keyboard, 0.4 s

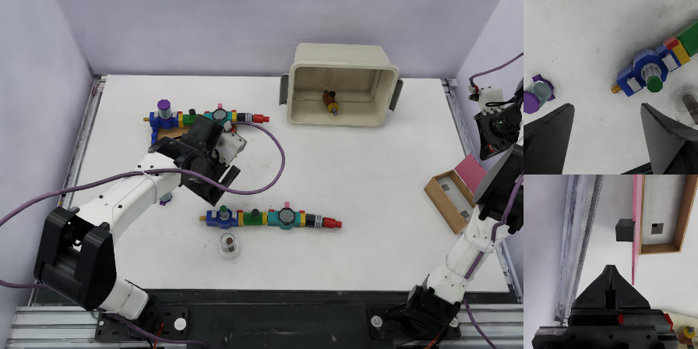R 565 818 567, -7 97 25, -96 1 -29, 0. L -124 830 467, 16 91 38, 80 10 -58, 61. Camera 954, 1 85 52, 100 -1 0

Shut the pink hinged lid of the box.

R> a19 f3 s10 k1 L> a40 w19 k5 e6 j5
